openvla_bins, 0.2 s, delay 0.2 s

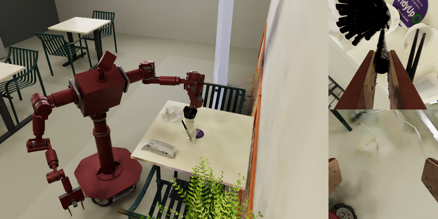R -578 672 1644, 25 94 24, -81 33 -47, 74. L 198 -24 1783, -15 60 78, 36 77 -53, 8. Base. Head 44 49. Camera 1266, 0 -83 -56

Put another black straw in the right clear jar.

128 128 128 128 128 128 255 131 122 122 127 127 127 10 128 128 128 128 128
